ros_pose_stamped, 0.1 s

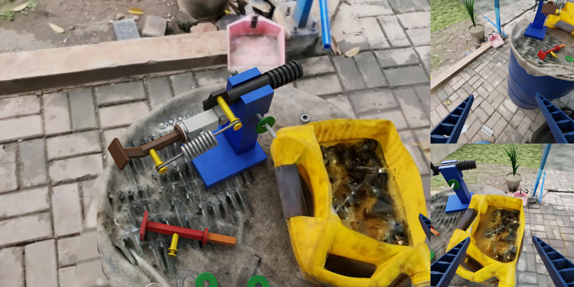R 372 -381 215, 75 32 -57, 37 -93 -3, 96. L 275 382 219, 69 -44 -57, -53 -85 0, 94. Camera 94 1 849, 50 -5 -87, 3 -100 7
right_pose: {position: {x: 0.3721, y: -0.3811, z: 0.2146}, orientation: {x: -0.873, y: -0.159, z: -0.450, w: 0.100}}
right_gripper: {position: 0.0963}
left_pose: {position: {x: 0.2750, y: 0.3824, z: 0.2187}, orientation: {x: 0.852, y: -0.244, z: 0.444, w: 0.128}}
left_gripper: {position: 0.0935}

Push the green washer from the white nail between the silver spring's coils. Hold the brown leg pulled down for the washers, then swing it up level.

right_pose: {position: {x: 0.4112, y: -0.3239, z: 0.2090}, orientation: {x: -0.887, y: -0.178, z: -0.407, w: 0.127}}
right_gripper: {position: 0.0799}
left_pose: {position: {x: 0.3219, y: 0.3443, z: 0.2345}, orientation: {x: 0.819, y: -0.328, z: 0.437, w: 0.171}}
left_gripper: {position: 0.0799}
